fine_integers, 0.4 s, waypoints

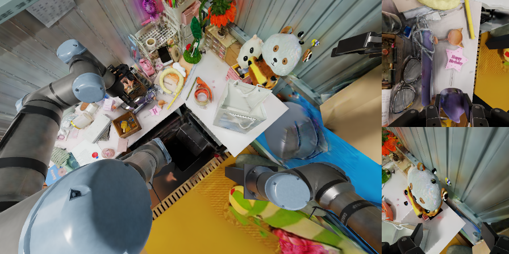R 371 -366 403, 48 1 -88, 0 -100 0, 87. L 321 336 96, -13 -19 -97, -64 -74 22, 38. Camera 75 -2 735, 23 7 -97, 8 -100 -6
37128,-36598,40270,-30385,-36,-7756,8726,32085,33624,9555,27366,-10135,-778,3758

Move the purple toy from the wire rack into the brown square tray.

37131,-36602,40274,-30386,-35,-7757,8735,24322,37410,6735,26413,-11179,-1577,43
